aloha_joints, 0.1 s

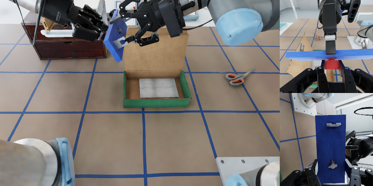R joints 102 -95 123 -139 -30 -150, 368 77 324, -1 89 -46, 10 46 88, 62. L joints -74 -72 -121 -101 35 118, 368 105 316, 0 -85 -52, -100 0 0, 36. Camera -78 32 577, 65 -3 -76, -2 -100 2
[-1.298, -1.249, -2.108, -1.761, 0.606, 2.053, 0.41, 1.787, -1.660, 2.152, -2.434, -0.527, -2.625, 0.71]

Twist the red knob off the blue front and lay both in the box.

[-1.298, -1.249, -2.108, -1.761, 0.606, 2.053, 0.00, 1.787, -1.663, 2.153, -2.435, -0.533, -2.212, 0.25]
